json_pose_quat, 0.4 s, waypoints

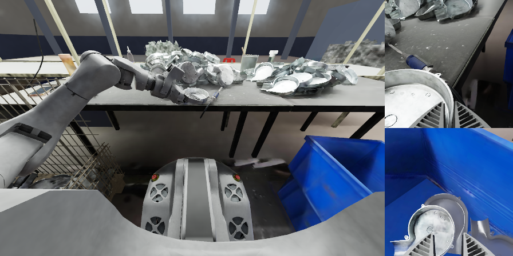R -37 -817 -179, 37 -49 -79, -78 -63 3, 32. L 318 -11 35, 43 -77 -47, -90 -42 -12, 10. Base. Camera -240 24 277, 81 0 -59, 0 -100 1
{"right": {"position": [-0.037, -0.817, -0.179], "rotation": [0.152, 0.855, -0.404, 0.287], "gripper": 0.032}, "left": {"position": [0.318, -0.011, 0.035], "rotation": [0.232, 0.708, -0.484, 0.459], "gripper": 0.010}, "base": [0.000, 0.000, 0.000]}

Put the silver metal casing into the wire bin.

{"right": {"rotation": [0.153, 0.855, -0.404, 0.287]}, "left": {"position": [0.317, 0.053, 0.102], "rotation": [0.204, 0.709, -0.450, 0.504], "gripper": 0.000}, "base": [0.000, 0.000, -0.001]}
